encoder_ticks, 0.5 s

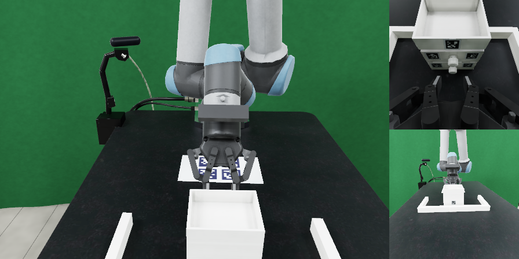R joints -208 -69 150 -206 -74 -22, 477 -25 70, 62 -2 -79, -3 -100 0, 40. Camera 988 -61 444, -91 -2 -42, -3 100 0
-321,1261,3753,-292,1208,1803,40

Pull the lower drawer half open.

-305,1343,3713,-336,1202,1811,40
